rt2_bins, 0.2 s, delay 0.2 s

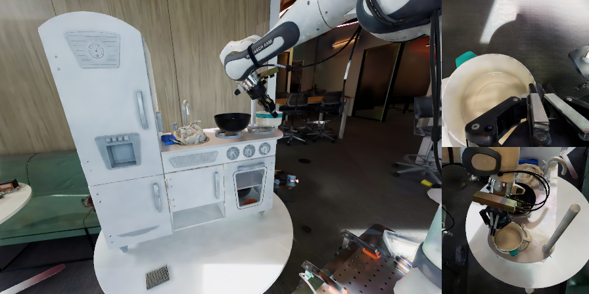R 583 -81 92, -25 -57 -78, -93 36 3, 6. Camera 3 511 220, 83 -45 -32, -48 -87 -4

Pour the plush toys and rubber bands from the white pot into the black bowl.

0 128 128 126 128 129 129 245
